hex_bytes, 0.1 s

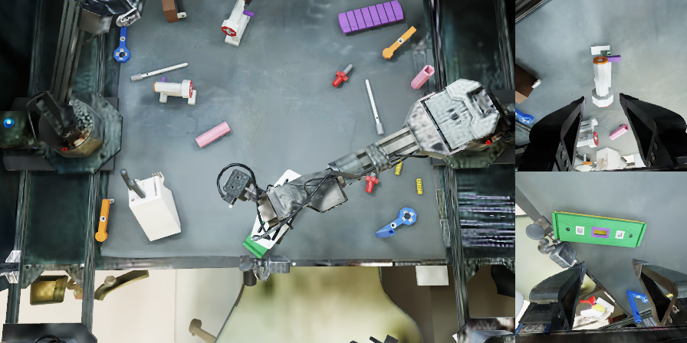R 44 907 77, 4 100 2, 50 -4 87, 62. L -60 919 582, -7 99 -15, 92 1 -39, 44. Camera 1039, -1 98 18, 100 1 0

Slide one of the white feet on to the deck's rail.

7FF80E7FA8057FC8F20017F38088278077FF8084B5
